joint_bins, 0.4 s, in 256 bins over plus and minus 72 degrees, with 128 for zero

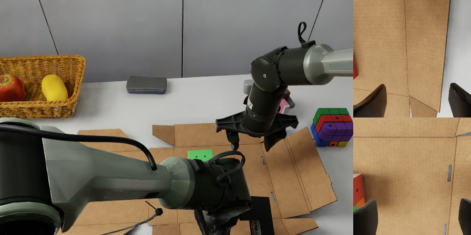R joints 27 111 -70 -5 48 31, 332 -140 88, 7 1 -100, 1 -100 -1, 68. L joints -73 112 -69 19 47 7, 166 -35 66, 24 0 -97, -97 1 -24, 65. Camera -85 41 652, 66 -3 -75, -5 -100 0

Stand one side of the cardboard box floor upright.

127 140 134 126 111 129 177 128 135 132 132 118 123 164
